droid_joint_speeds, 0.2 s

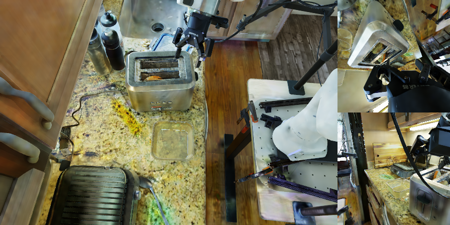R joints -25 -5 -10 -125 40 105 -100, 471 -141 250, 23 61 -76, -78 58 23, 88. Camera 494 360 850, 3 -45 -89, -100 -8 0

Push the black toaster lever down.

[-0.03, -0.47, 0.09, -0.47, -0.22, 0.43, 0.70, 0.00]
